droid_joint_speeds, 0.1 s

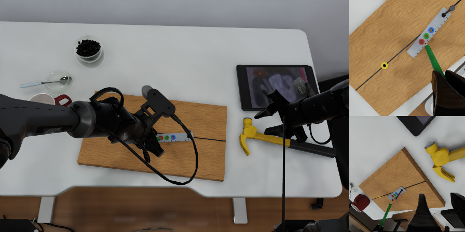R joints -12 112 -45 46 44 -7, 304 -276 134, 13 49 -86, -68 -59 -44, 44. L joints -47 113 -53 5 19 -7, 257 29 146, 19 -19 -96, -72 -69 -1, 9. Camera -10 -8 844, 42 -4 -91, -1 -100 4

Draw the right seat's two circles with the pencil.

[0.00, 0.00, 0.00, 0.00, 0.00, 0.00, 0.55, 0.05, 0.06, 0.04, -0.02, -0.10, 0.07, 1.00]
